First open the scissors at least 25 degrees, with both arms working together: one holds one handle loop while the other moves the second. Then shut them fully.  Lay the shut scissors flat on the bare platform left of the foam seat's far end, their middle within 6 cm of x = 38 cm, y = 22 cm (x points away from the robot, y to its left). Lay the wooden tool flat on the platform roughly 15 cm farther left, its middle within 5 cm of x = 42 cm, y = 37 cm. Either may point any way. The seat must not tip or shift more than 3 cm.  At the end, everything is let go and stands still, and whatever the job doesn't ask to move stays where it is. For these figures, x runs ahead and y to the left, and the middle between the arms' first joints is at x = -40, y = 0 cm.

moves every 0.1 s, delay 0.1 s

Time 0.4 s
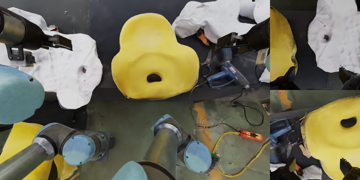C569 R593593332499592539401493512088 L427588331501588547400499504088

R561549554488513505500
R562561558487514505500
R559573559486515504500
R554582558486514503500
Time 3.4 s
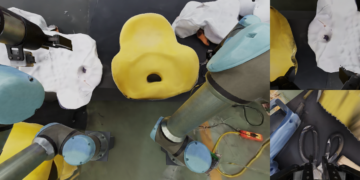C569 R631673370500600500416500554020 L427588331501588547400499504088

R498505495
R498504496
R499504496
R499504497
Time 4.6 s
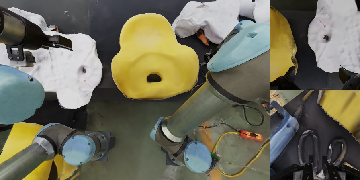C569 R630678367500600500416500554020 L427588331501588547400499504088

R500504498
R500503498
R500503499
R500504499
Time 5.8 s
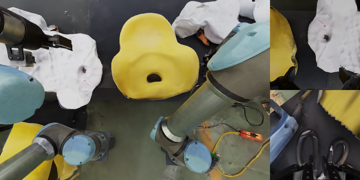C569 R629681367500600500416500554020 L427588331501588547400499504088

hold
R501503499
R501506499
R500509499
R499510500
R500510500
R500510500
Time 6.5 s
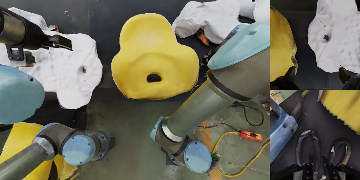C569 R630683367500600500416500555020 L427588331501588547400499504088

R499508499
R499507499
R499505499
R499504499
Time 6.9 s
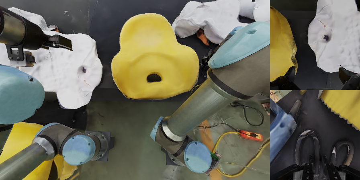C569 R630686367500600500416500555020 L427588331501588547400499504088

R499502499
hold
hold
hold
R500501500500500500480
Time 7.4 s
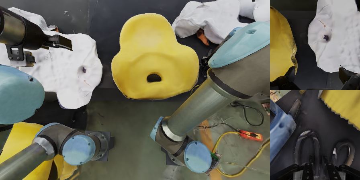C569 R630686367500600500416500555020 L427588331501588547400499504088

R500501500500500500480
R500500500500500500480
R500500500500500500489
R500500500500500500489
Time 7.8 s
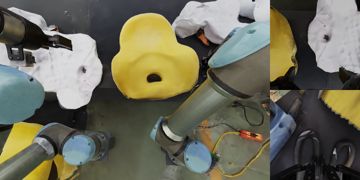C569 R630687367500600500416500555011 L427588331501588547400499504088

R500500500500500500489
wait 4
R502495500500496500490
R504490500500493500490
R506486500500491500490
R508484501501492500490
R507484501500492500490
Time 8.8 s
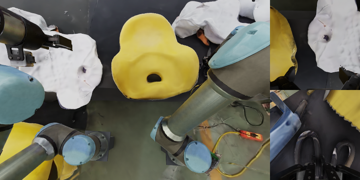C569 R631684367500600499412500548011 L427588331501588547400499504088

R507484501500492499490
R506484501500493499490
R506484501501493499490
R505483501501495500490
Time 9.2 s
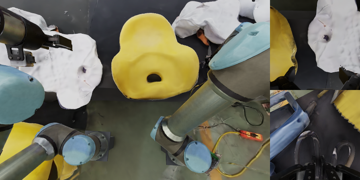C569 R632679366500600499408500539011 L427588331501588547400499504088

R504483501501497500490
R502488501
R502493501
R501497501
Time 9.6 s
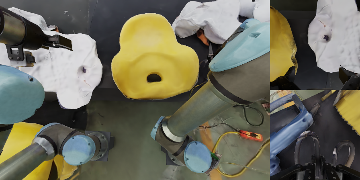C569 R633675366500600500407500536011 L427588331501588547400499504088

R501497501
R501498501
hold
hold
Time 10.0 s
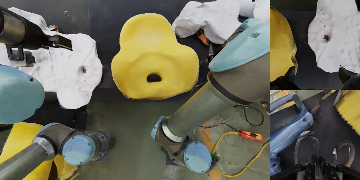C569 R633674367500600500407500536011 L427588331501588547400499504088

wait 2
R500488502500497500490
R497458505500490500490
R492420507500482500490
R485395504500477500490
R481396498500478500490
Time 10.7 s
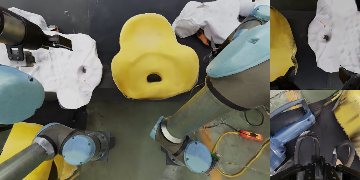C569 R632656368500600500402500522011 L427588331501588547400499504088

R484424495500484500490
R491464497500493500490
R497492499
hold
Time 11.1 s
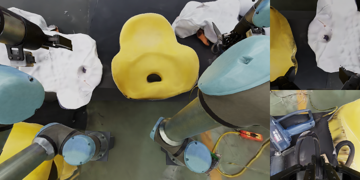C569 R628632367500600500400500505011 L427588331501588547400499504088

hold
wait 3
R494499503500499500490
R481496509499497502490
R460491518497495505490
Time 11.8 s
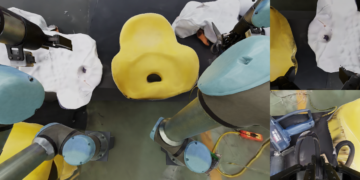C569 R626632367499600500400499504011 L427588331501588547400499504088

R438485524494493508490
R419481527492492509490
R403477524490490510490
R392474519489489511490
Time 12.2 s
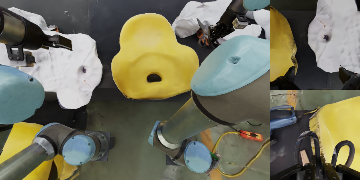C569 R603626376491599492401490496011 L427588331501588547400499504088

R384471509487489511490
R382469500487489509490
R385468490486489508490
R393469482486490506490
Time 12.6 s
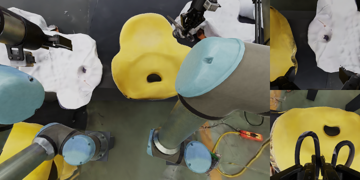C569 R561616378481595474404476485011 L427588331501588547400499504088

R405472477487491505490
R421476475489493503490
R441481478491494502490
R464488485494497501490
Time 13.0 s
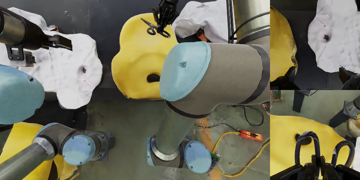C569 R528605370479588458408468479011 L427588331501588547400499504088

R484495494497498500490
R497500499
hold
hold
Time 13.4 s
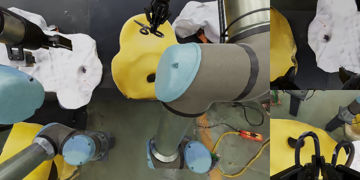C569 R522603367480587454408467478011 L427588331501588547400499504088

hold
L501500501
L505500505501498499500
L510501510502496497500
L516502516504493495500
L521503520505492494500
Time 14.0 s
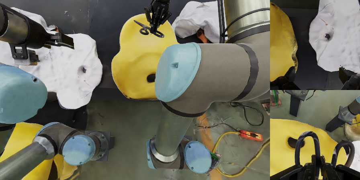C569 R522603367480586454408467478011 L429588334501587549400501501088

L527503524506490492500
L532503525507489490500
L538504526507487488500
L543503526508486486500
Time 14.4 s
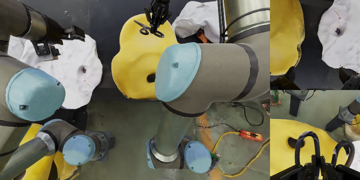C569 R522603367480586454408467478011 L439589342504583556401512489088

L547503525508486484500
L550503522508486482500
L553503519507486480500
L556503516506486478500
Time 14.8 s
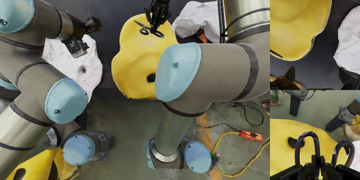C569 R522603367480586454408467478011 L456589351510575565410534474088

L556502512506487477500
L556502508505487476500
L555502503504488475500
L553502500503489475500
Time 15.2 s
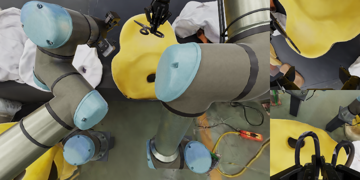C569 R522603367480586454408467478011 L477590355519566573429560464088

L550501497502490476500
L545501495501491477500
L541501492500493478500
L536501491499494480500
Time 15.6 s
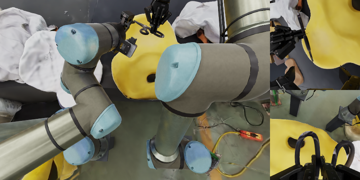C569 R522603367480586454408467478011 L495590354528557577455579458088

L531501492499495483500
L524501493499496486500
L517501494499497490500
L510501496499498494500
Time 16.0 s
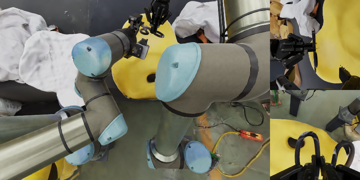C569 R522603367480586454408467478011 L505590351535551578475586455088

L504501498
hold
hold
hold
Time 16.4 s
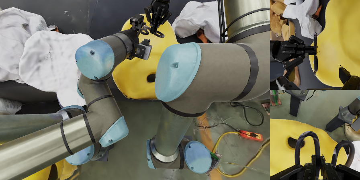C569 R522603367480586454408467478011 L507590350536550579479586454088

hold
L502502504500500499460
L505505508500499499460
L506507511500499499460
L506506511501498499460
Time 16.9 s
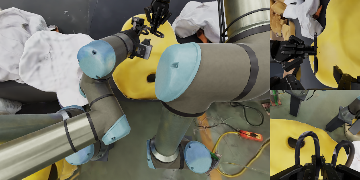C569 R522603367480586454408467478011 L508592352536550579480587454060

L505505512501499499474
L506506512500499499481
L505505510
L504504508
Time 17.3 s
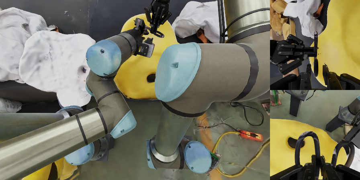C569 R522603367480586454408467478011 L510594356535550579481587454026

L503502507
L503502506
L502500504
L501500503
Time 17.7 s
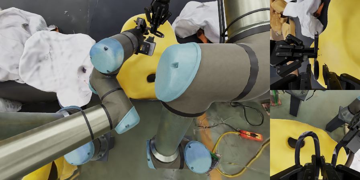C569 R522603367480586454408467478011 L511595358535550579482587454026

L501500502
L501500501
hold
hold
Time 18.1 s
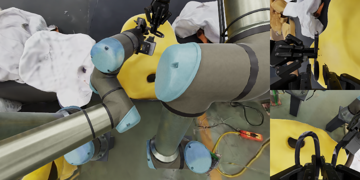C569 R522603367480586454408467478011 L511596359535550579482587454026

L500499500501500500474
L500499500501500500474
L500499500500500500476
L500500500500500500490
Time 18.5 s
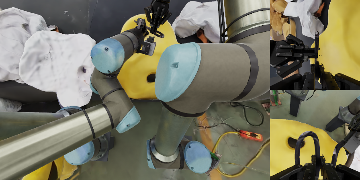C569 R522603367480586454408467478011 L511595359535549580482587455011

L500500500500500500490
L500500500500500500490
hold
hold
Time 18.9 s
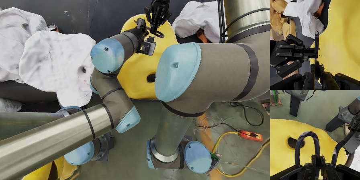C569 R522603367480586454408467478011 L511595359535549580482587454011

hold
hold
L495499502499504498490
L489499503498508496490
L485498504498512494490
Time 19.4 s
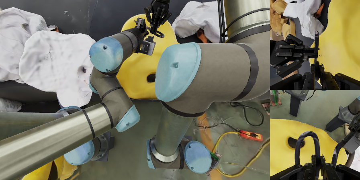C569 R522603368480586454408467478011 L510595359538550578481587454011

L484499504498512494490
L485499505498512494490
L486500505498511494490
L491500504499507496490
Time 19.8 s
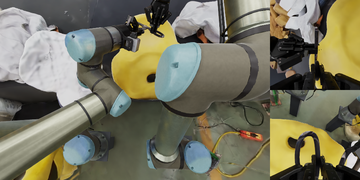C569 R522603367480586454408467478011 L505595360553548570481587454011

L492500504499506497490
L492500504498507497490
L491500505498508496490
L492500504499507496490
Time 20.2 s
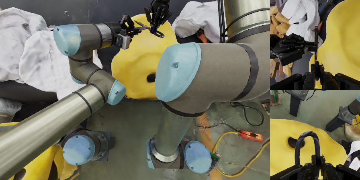C569 R522603367480586454408467478011 L502595362562547563481587454011

L493501504499506497490
L493501505499506497490
L494501504499505498490
L494501504499505498490
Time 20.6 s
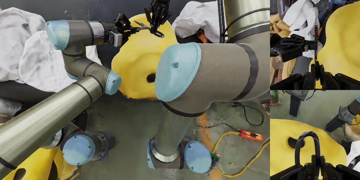C569 R522603367480586454408467478011 L499595363569545557482587454011

L495501504499504498490
L495501504499504498490
L496500503499504498490
L496500503499504498490
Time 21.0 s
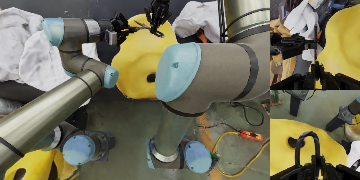C569 R522603367480586454408467478011 L497595364573544553481587454011

L497500503499503498490
L498500502
L498500502500502499490
L498500502
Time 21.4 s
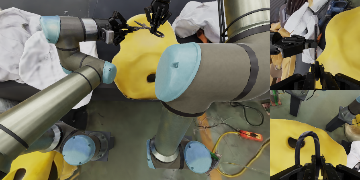C569 R522603367480586454408467478011 L496595365575543550482587454011

L498500503500503499490
L498500503
L498500503500502499490
L498501502500502499490
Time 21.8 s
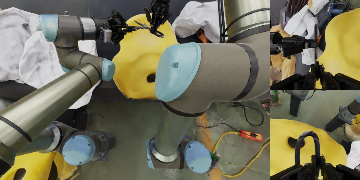C569 R522603368480586454408467478011 L495595365577542548481587454011

L498501502
L498501502500502499490
L498501502
L498501503499502499490
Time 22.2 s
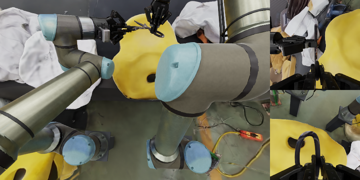C569 R522603367480586454408467478011 L495596366579541546482587454011

L498500503499502499490
L498500502
hold
hold
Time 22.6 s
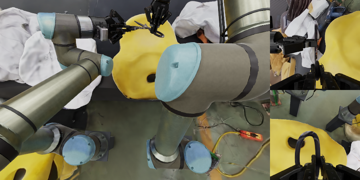C569 R522603367480586454408467478011 L494596367580540544482587454011

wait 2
L504500497501496502490
L509499494502492505490
L508499494502492504490
L509499494502492504490
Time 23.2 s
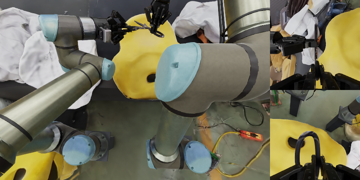C569 R522603368480586454408467478011 L496595365576542549481587454011

L510499493502491504490
L510499493501493504490
L509500494501493504490
L510500494502492505490
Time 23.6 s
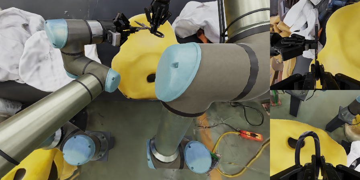C569 R522603367480586454408467478011 L499595364569545557481587454011

L510500494502492504490
L509500495501492504490
L509500496501493503490
L510500495502492504490
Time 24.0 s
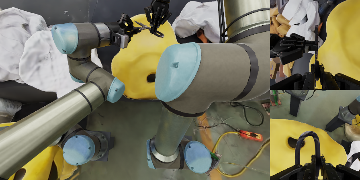C569 R522603367480586454408467478011 L502595362560547564481587454011

L509501496502493504490
L508501496501493504490
L508501496501494504490
L507501497501494503490
